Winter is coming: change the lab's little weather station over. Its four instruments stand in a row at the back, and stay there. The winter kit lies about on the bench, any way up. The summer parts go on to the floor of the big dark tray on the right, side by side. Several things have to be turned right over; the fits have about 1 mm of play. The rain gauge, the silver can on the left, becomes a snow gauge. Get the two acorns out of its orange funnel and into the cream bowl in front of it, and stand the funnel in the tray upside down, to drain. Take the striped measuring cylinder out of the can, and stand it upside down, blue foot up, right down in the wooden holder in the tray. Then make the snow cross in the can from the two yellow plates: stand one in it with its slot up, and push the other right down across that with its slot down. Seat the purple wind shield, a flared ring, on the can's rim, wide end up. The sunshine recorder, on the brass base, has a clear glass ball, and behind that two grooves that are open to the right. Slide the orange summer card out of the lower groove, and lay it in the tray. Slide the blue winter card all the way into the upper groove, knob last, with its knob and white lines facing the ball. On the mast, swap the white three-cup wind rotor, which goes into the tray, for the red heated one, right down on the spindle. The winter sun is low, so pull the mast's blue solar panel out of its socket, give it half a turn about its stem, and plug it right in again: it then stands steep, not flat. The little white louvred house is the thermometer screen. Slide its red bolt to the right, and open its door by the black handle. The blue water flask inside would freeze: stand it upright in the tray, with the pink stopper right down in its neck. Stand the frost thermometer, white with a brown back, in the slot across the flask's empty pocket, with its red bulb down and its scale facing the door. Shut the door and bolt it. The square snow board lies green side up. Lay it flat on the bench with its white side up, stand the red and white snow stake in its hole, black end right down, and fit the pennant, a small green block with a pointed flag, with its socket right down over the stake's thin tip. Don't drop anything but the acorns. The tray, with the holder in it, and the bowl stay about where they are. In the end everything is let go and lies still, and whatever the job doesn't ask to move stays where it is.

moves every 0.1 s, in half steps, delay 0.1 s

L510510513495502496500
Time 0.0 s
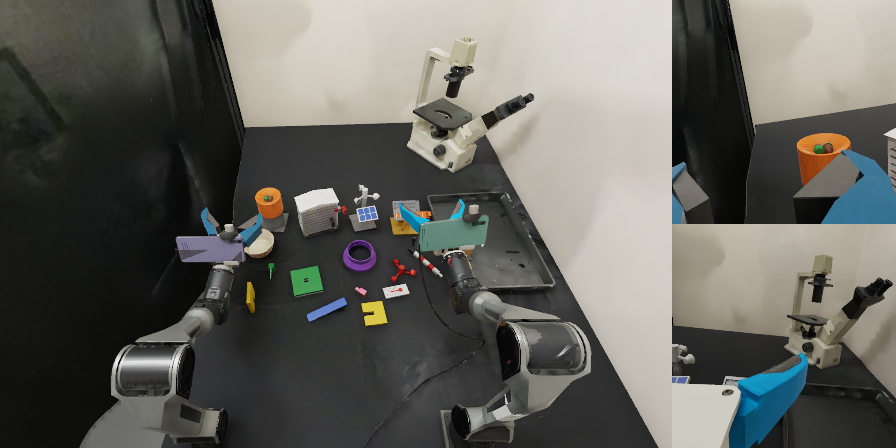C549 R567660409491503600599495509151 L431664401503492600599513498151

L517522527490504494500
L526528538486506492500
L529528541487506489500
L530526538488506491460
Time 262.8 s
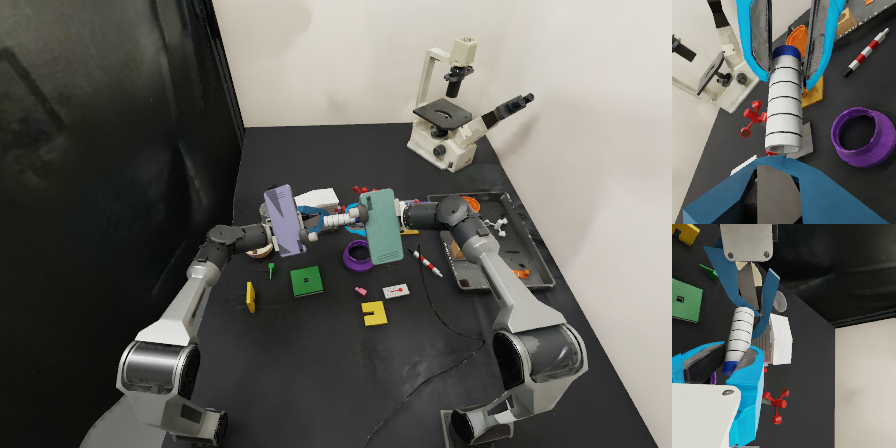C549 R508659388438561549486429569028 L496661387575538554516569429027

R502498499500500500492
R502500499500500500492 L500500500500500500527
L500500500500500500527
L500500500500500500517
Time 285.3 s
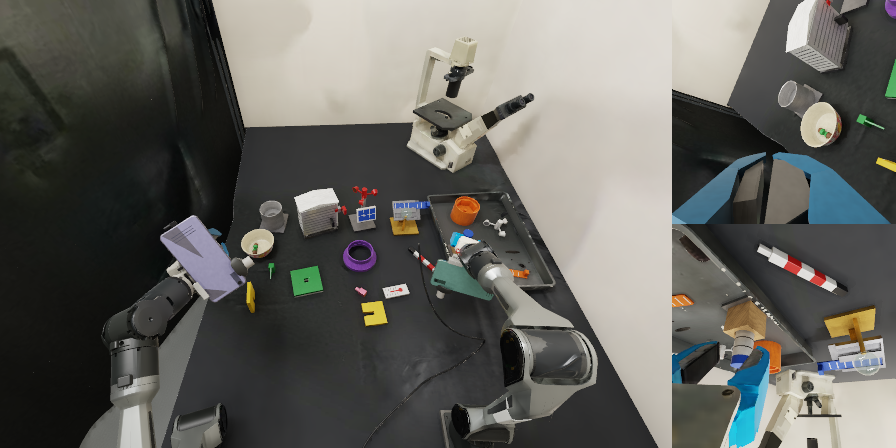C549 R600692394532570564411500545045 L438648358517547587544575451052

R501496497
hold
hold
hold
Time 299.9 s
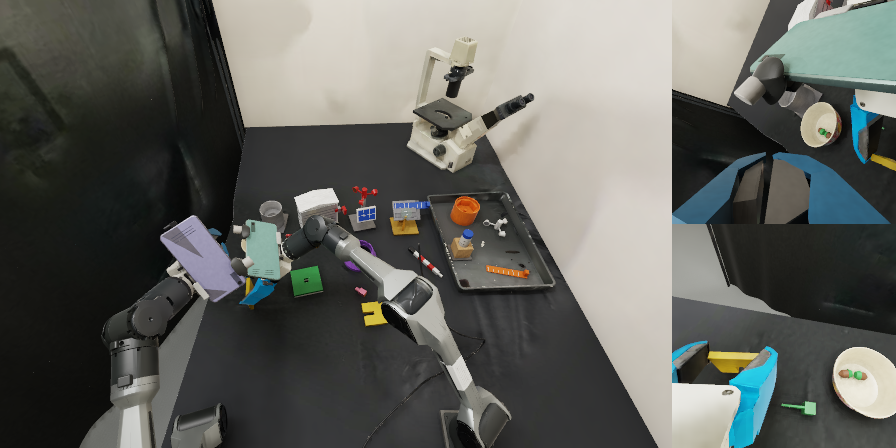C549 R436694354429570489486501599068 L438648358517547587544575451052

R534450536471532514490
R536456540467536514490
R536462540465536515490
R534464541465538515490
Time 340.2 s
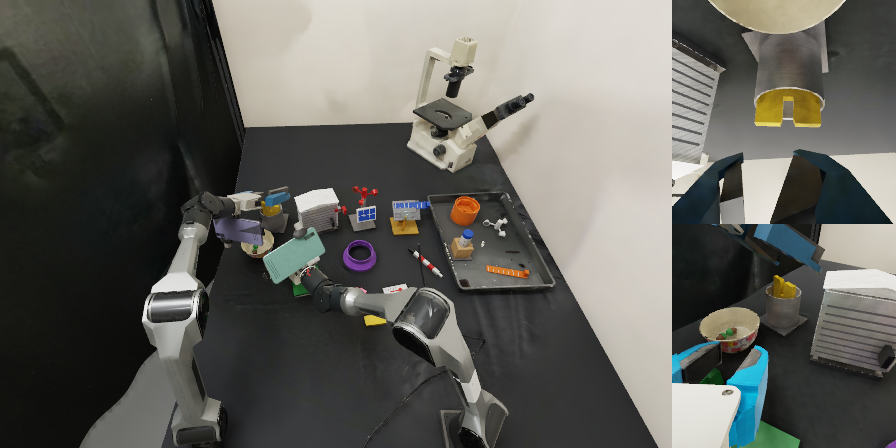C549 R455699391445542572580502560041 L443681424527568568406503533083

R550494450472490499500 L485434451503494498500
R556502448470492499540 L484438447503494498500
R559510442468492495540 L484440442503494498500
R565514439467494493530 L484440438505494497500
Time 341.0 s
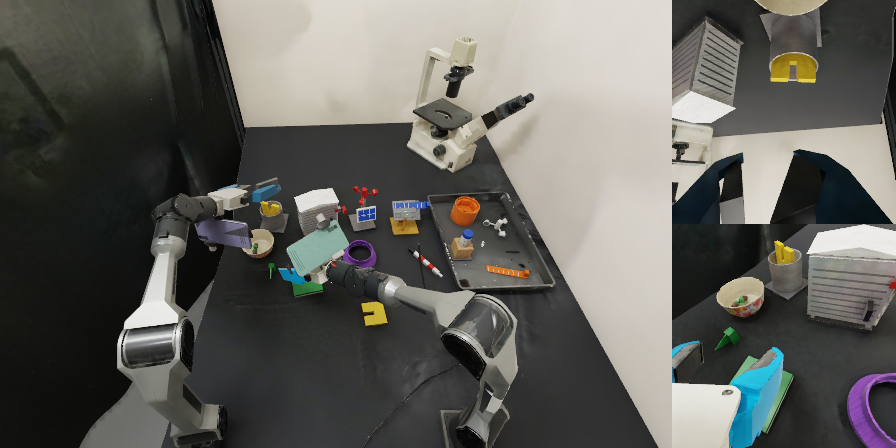C549 R470696376441561553576518563085 L440660408525562574405502530083

R560516451475502489500 L493464447505496497500
R561518450474504487500 L491470443504494495500
R569520448473506485500 L492480431504494495500
R579518440469506485500 L492480420504492495500
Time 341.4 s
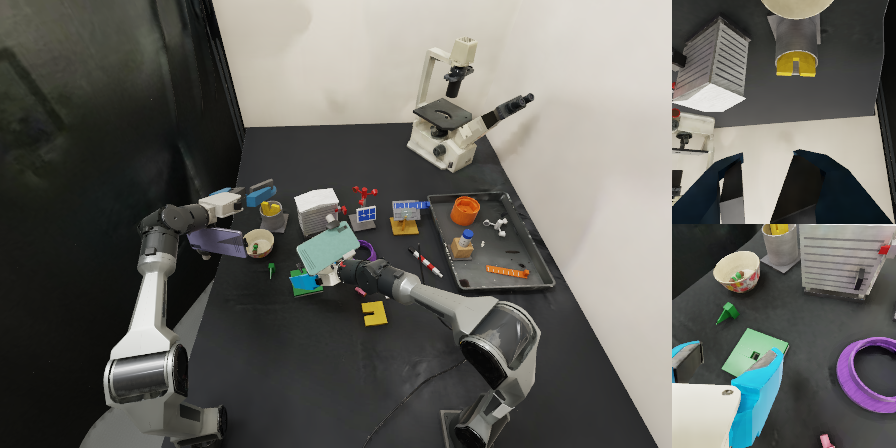C549 R479698368446571545577522560085 L440654398524560577404503528083

R562512454475506489500 L493482442505494497500
R562512454477508488500 L492486440506494499500
R564510451476510486500 L492492431506492499500
R574506448475512484500 L489492419508492498500
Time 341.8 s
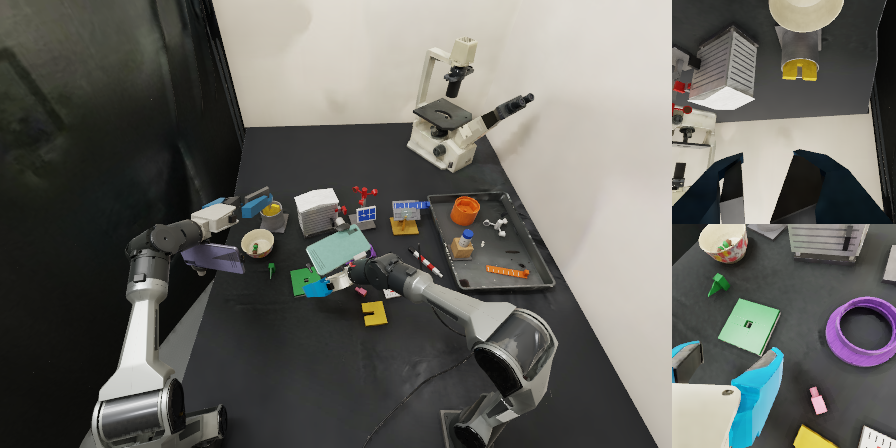C549 R488700360452580536580523555085 L440652386523557579403503526083

R560504460482510487500 L489490442508492498500
R564504458481514486500 L489490442508492498500
R569504455480516484500 L489492435508492498500
R575504449478518480500 L490494428510492497500
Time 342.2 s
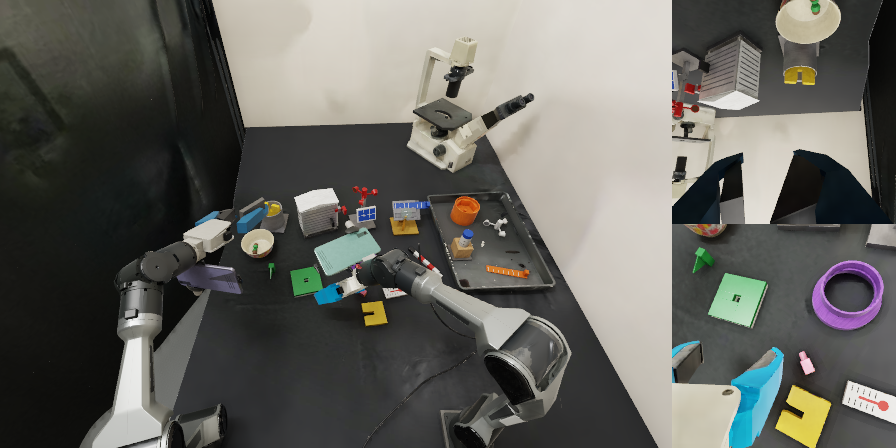C549 R498701354461587530585522547085 L439650374520554582403503522083

R583504447477522479500 L493494433509492500500
R586504445478524478500 L498496439509494500500
R576504451481522478500 L500498450506496499500
R573504458484522479500 L498502463
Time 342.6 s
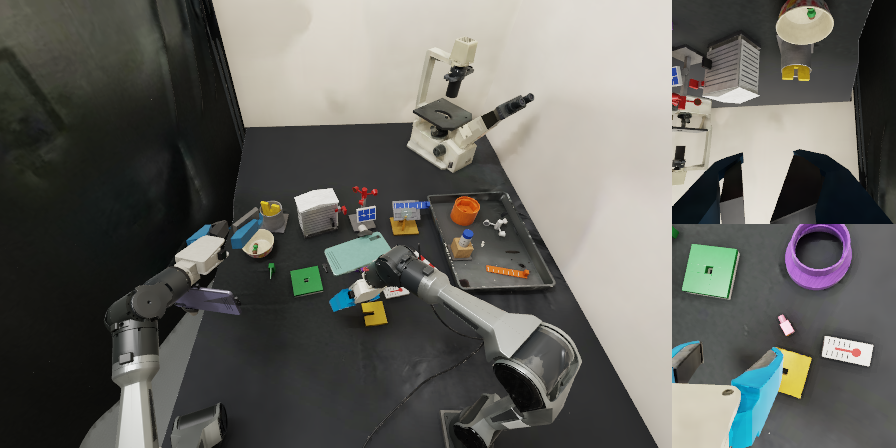C549 R510701347474594524592517535085 L438649363517549586402502518083

R566504461487522480500 L500504475502498499500
R561502466489520483500 L500504479
R545500473490516487500 L499504487
R538504479493512488500 L498502492
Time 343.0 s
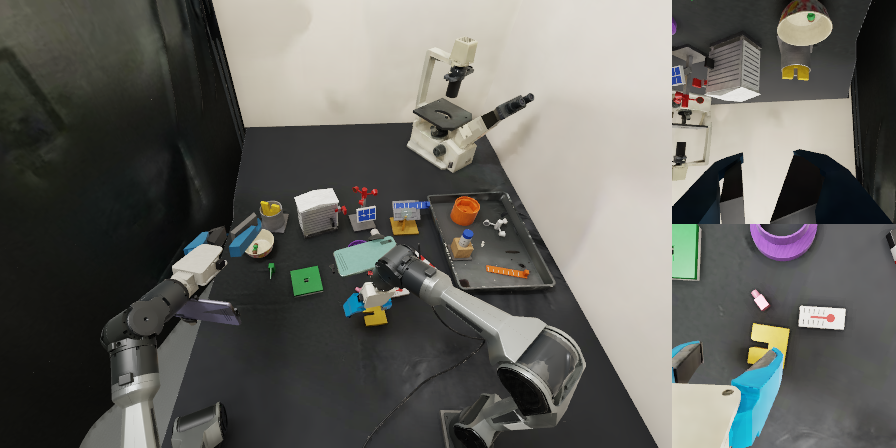C549 R519702343485597521596510525085 L438648359516547587402502518083

R533506482494512490500 L498504497
R532508480494510490500 L499504498
R532510480492510490500 L499504498
R528512480492508490500
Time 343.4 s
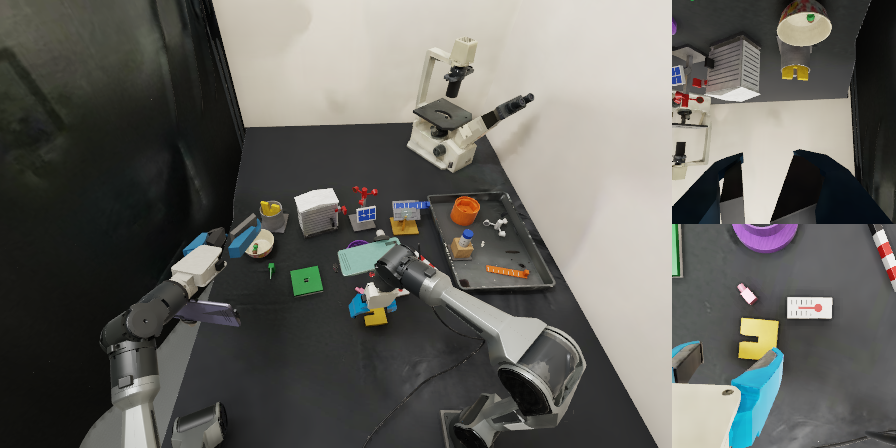C549 R523702342490597520598506518085 L438648359516547587402502517083

R524516482492506490500
R523520483492504490500 L499504498
R521526484492504490500
R520524482493502492500
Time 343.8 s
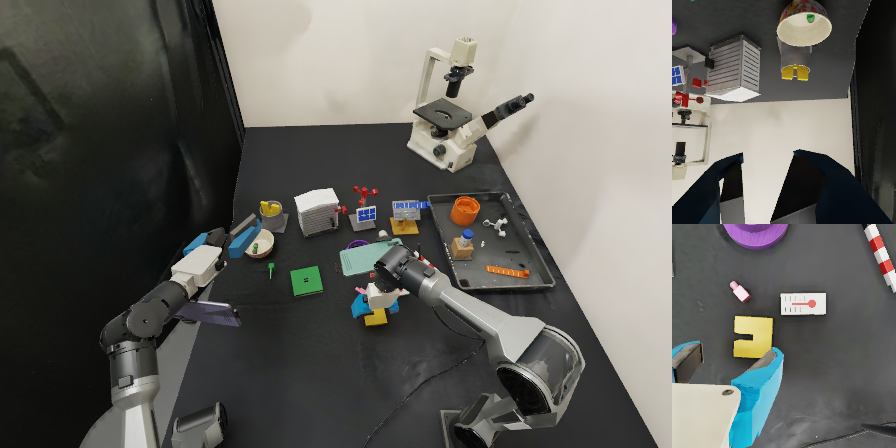C549 R525702341493598520599504515085 L438648359516547587402502517083

R517520481493502492500
R514516483493502495500
R512514484494500497500
R513512486495500496500
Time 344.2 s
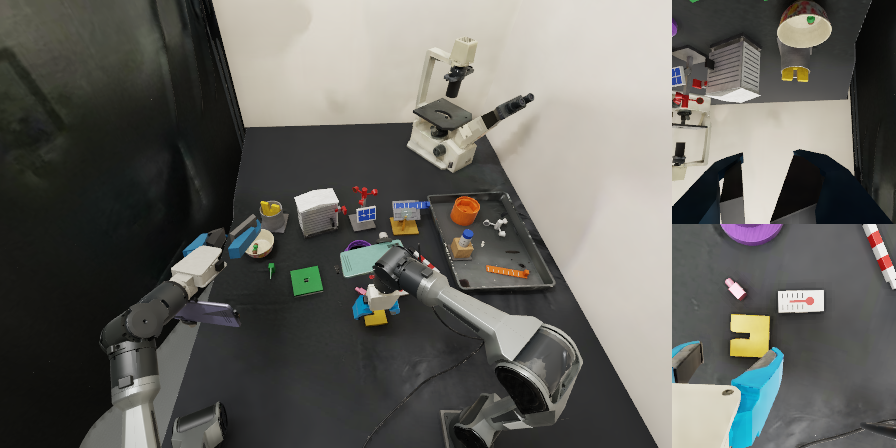C549 R526704341495598519599502514085 L438649358516547587402502517083

R510512485495500496500
R510512485494500497500
R513512486495502496500
R510512485495500496500
R510512485494500497500
R513512486495500496500
R511512487495500496500
R510512485494502497500
R511512487494502497500
R512528489495500496500
R511540491495500496500
R512544493495502496500
R513542495495502496500
R511538496495502496500
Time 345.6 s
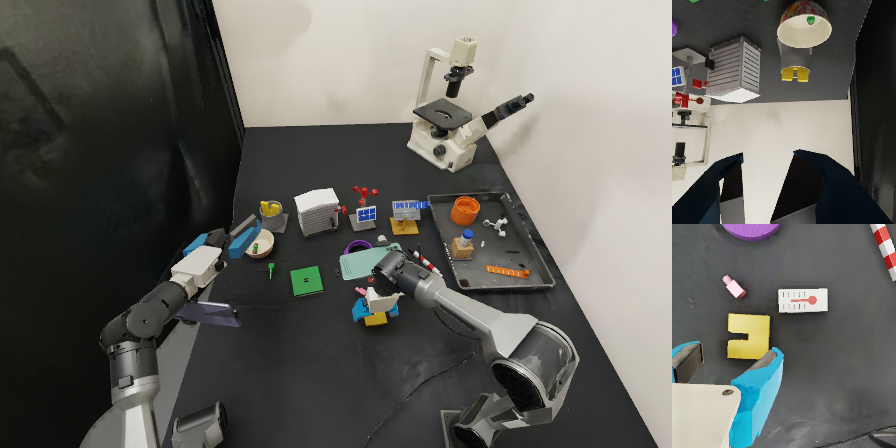C549 R525708341495598519599502515085 L438649358516547587402502517083

R513534495495502496500
R515528494495502496500
R515528494495502496500
R515528494495502496500
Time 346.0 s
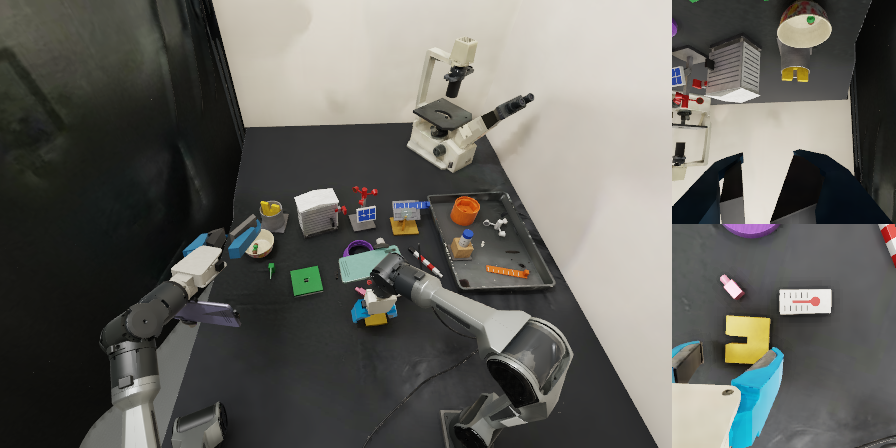C549 R525711342495598519599502515085 L438649358516547587402502517083

R516526491495502496500
R517526490495502496500
R517526489495504496500
R517522489495504496500
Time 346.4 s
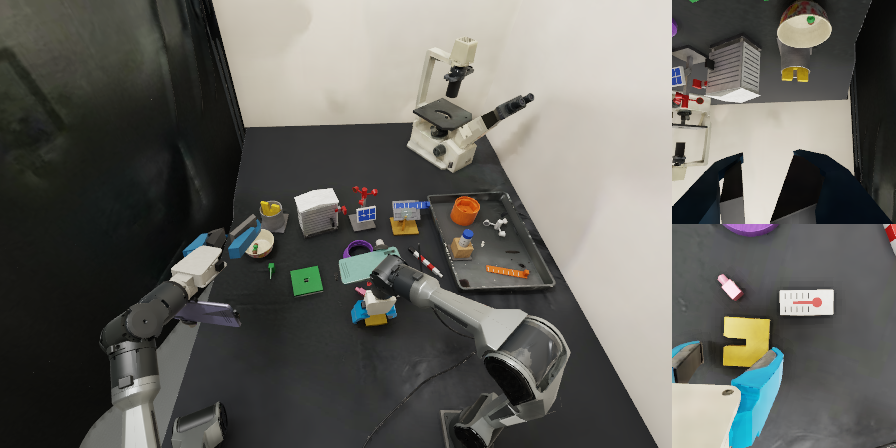C549 R525713342495598519599502516085 L438649358516547587402502517083

R517518489495502496500
R517514489495502496500
R517514489495502496500
R517514489494502497500
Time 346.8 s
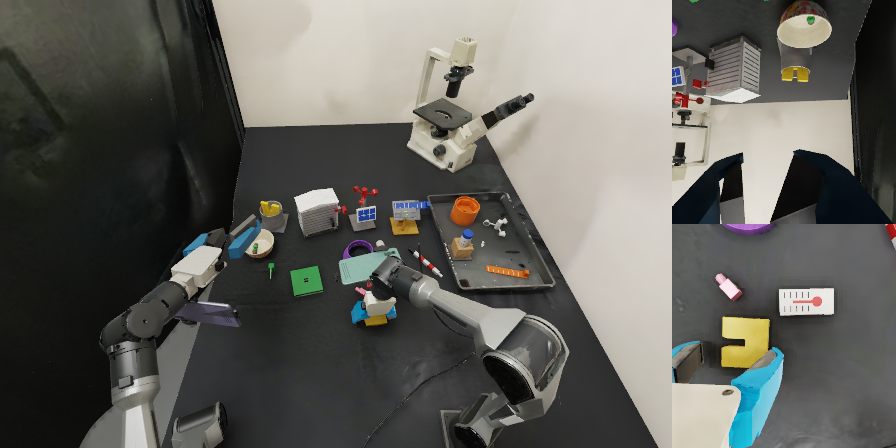C549 R525714343495598519599502515085 L438649358516547587402502517083

R517514489494502497500
R517514489495502496500
R513512486495502496500
R513512486494502497500
R513512486494500497500
R513512486495500496500
R513512486495502496500
R513512486494502497500
R513512486494500497500
R513512486495500496500
R513512486495502496500
R513512486494502497500
R513512486494500497500
R513512486495500496500
R513512486495502496500
R513512486494502497500
R513512486494502497500
R513512486495500496500
R513512486494502497500
R513512486494502497500
R513512486494502497500
R513512486494502497500
R513512486495502496500
R510512485495502496500
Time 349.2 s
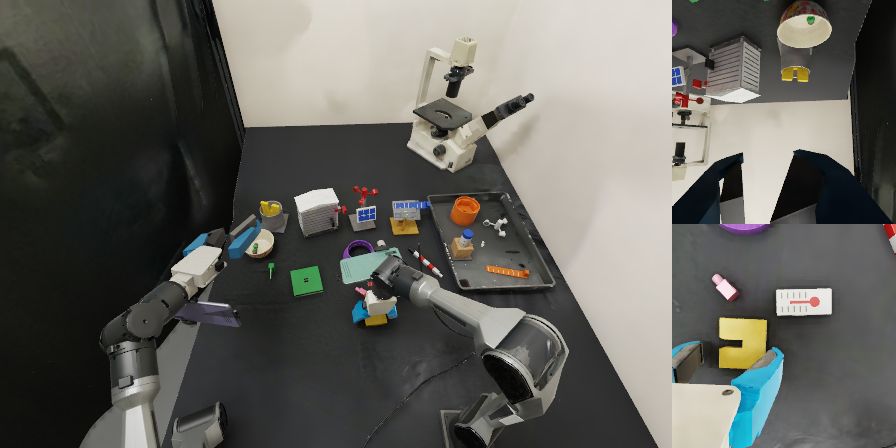C549 R526714343495598519599502514085 L438649358516547587402502517083

R508510486
R508508489
R508506489
R508506489
R508506489
R508506489
R508506489
R508506489
R509504491
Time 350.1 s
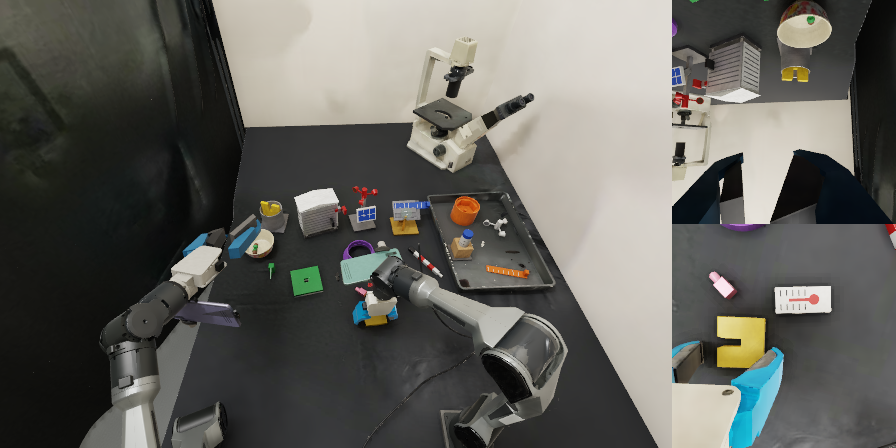C549 R526715342496598518599502514085 L438649358516547587402502517083

R506504494
R503502498499498498492
R502502499500498500492
R502500499500498500485
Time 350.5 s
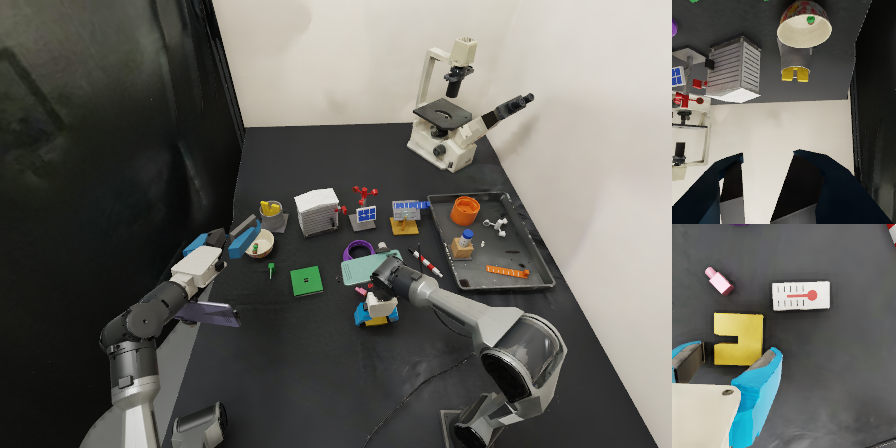C549 R527715341497598517599501513082 L438649358516547587402502517083

R502500499500500500485
R498498501500500500485
R498498501501500502485
R498498501500498500485
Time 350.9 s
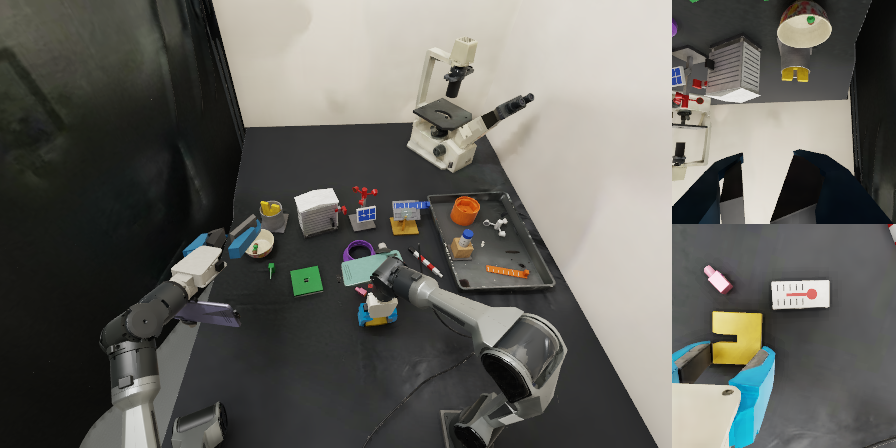C549 R527716341497599517599501513061 L438649358516547587402502517083

R498498501500498500485
R498498501501498502492
R498498501501498502492
R498498501500498500492
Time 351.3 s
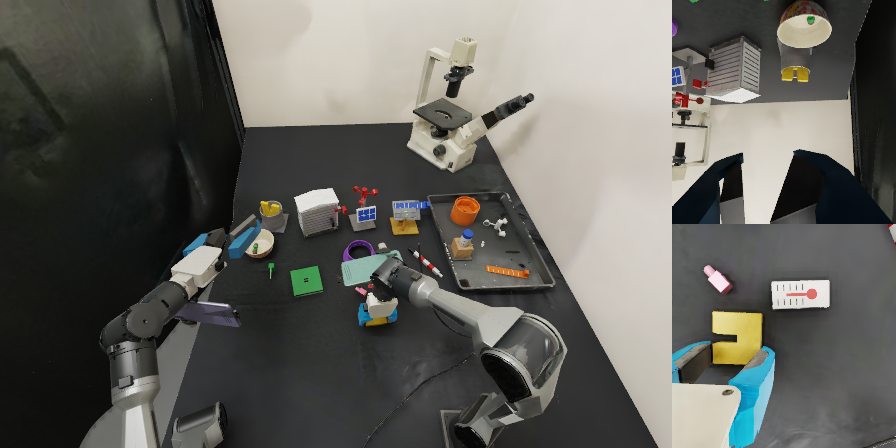C549 R527716341497599517599501513060 L438649358516547587402502517083

hold
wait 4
R498490501
R497480502
R495470503
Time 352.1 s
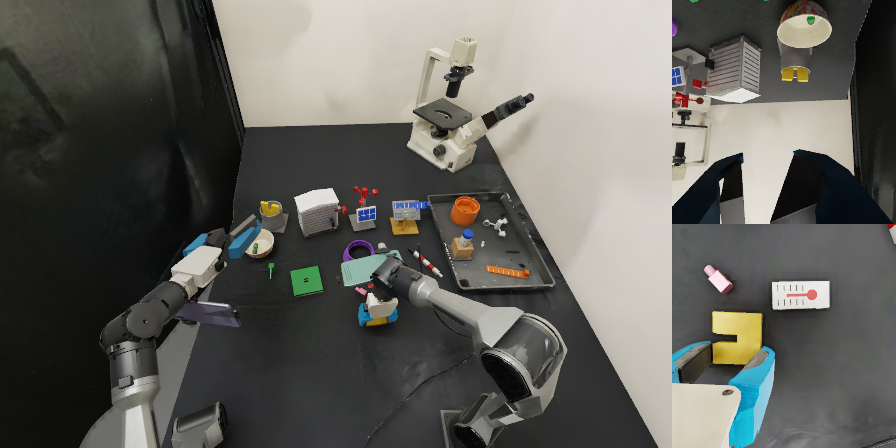C549 R527715341497599517599500514060 L438649358516547587402502517083

R493464504
R495460503
R493454504503502505490
R493462504503502505490
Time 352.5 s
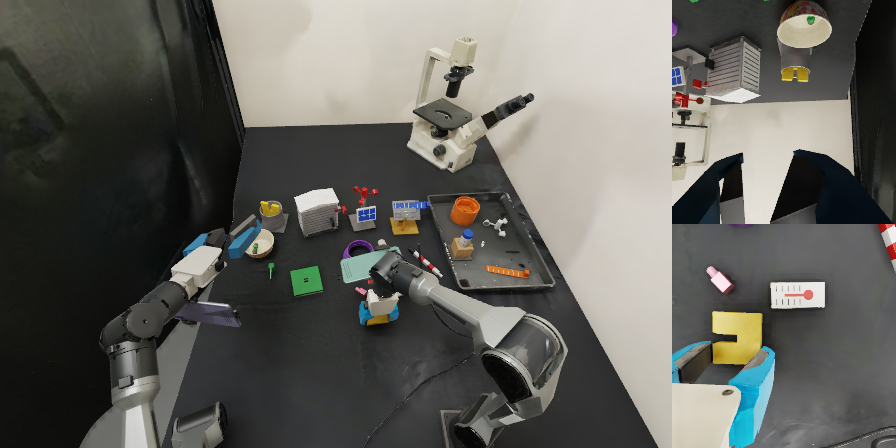C549 R528712341499599515599499514060 L438649358516547587402502517083

R493474504505502504490
R495484503
R494486506
R496488505
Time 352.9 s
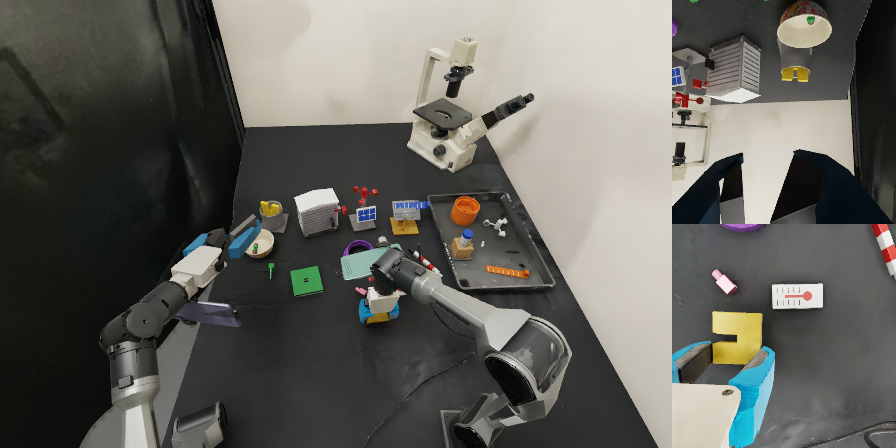C549 R528709341498599516599500514060 L438649358516547587402502517083

R496488505
R496488505
R496488505
R496488505
R497490504
R497494504
R499496503
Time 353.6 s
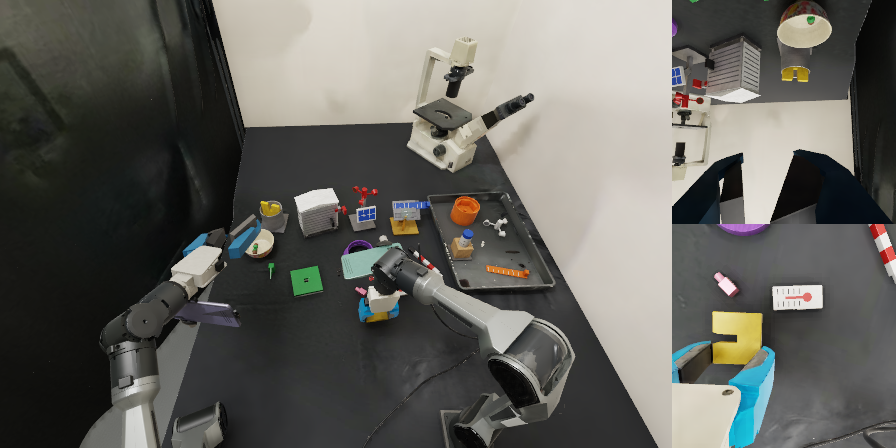C549 R527708341497599517599501514060 L438649358516547587402502517083

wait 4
R497480506501494502490 L497506502502500508500
R494462510502490503490 L493512504502500515500
R484448516503476505490 L483516507504500528500
R477446520502468508490 L476516511507500537500
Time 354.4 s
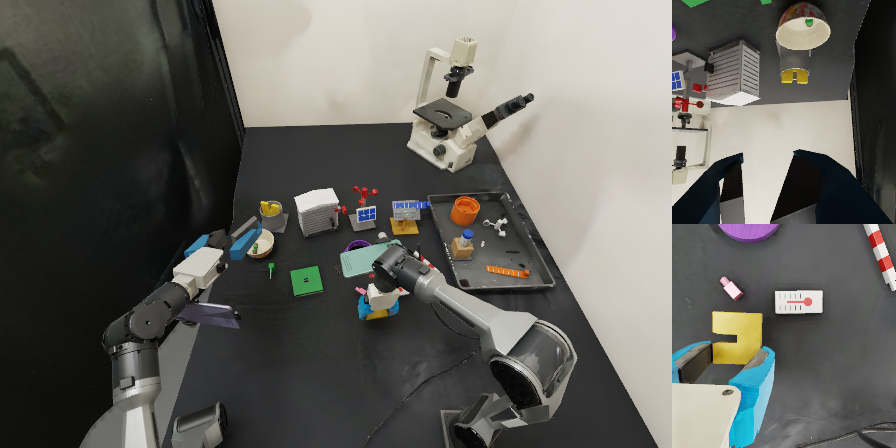C549 R526704342495598518598501517060 L438650358515548586402499518083

R471450523502458508490 L472512516511500544500
R470454524502454508490 L471506518514502550500
R469460526504452507490 L472496520516504550500
R467466527505452509490 L475490521516506550500
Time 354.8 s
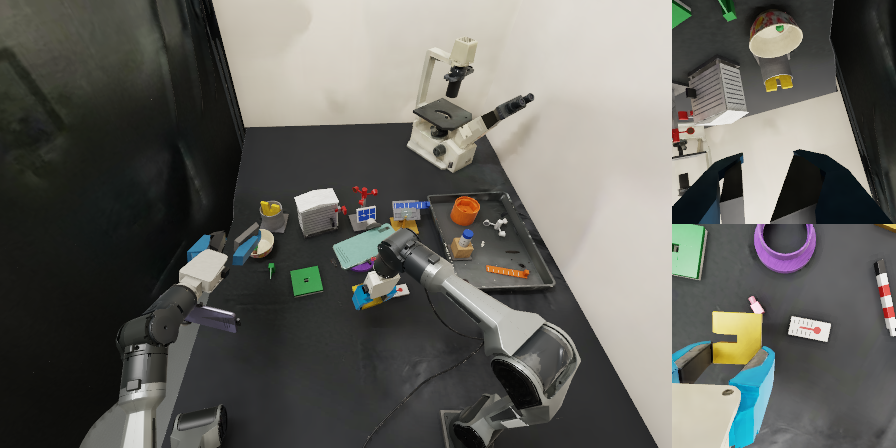C549 R522695346487597519592505539060 L434654360506547588405475519083

R468472529507452508490 L480484522519508551500
R467474532508452507490 L485480522519508551500
R468474534510452506490 L490476524521510550492
R468474536510452506490 L495470523521510550492
